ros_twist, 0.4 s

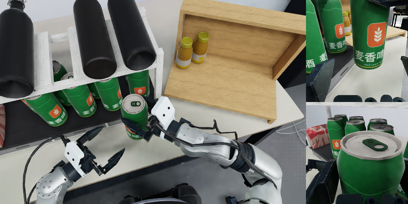R 319 20 216, 65 75 -5, 75 -66 -1, 66. L 272 89 147, 58 -81 -5, -81 -58 2, 85. Camera 64 9 681, 49 -8 -87, -16 -99 0

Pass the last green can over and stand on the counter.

right_twist: {linear: {x: -0.003, y: 0.006, z: 0.000}, angular: {x: 0.00, y: 0.00, z: 0.01}}
right_gripper: {position: 0.052}
left_twist: {linear: {x: 0.000, y: 0.000, z: 0.001}, angular: {x: 0.00, y: 0.00, z: 0.00}}
left_gripper: {position: 0.086}
